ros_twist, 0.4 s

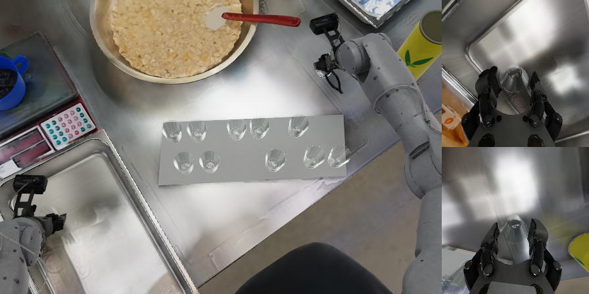R 578 -522 48, 42 -8 -90, -18 -98 0, 63. L 568 330 67, 36 -13 -92, -51 -85 -8, 63. Camera 194 53 1194, 27 -16 -95, -51 -86 0

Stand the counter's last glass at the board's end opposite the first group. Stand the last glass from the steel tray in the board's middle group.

right_twist: {linear: {x: 0.000, y: 0.000, z: 0.000}, angular: {x: 0.00, y: 0.00, z: 0.00}}
right_gripper: {position: 0.012}
left_twist: {linear: {x: 0.000, y: -0.001, z: 0.000}, angular: {x: 0.00, y: 0.00, z: 0.00}}
left_gripper: {position: 0.013}
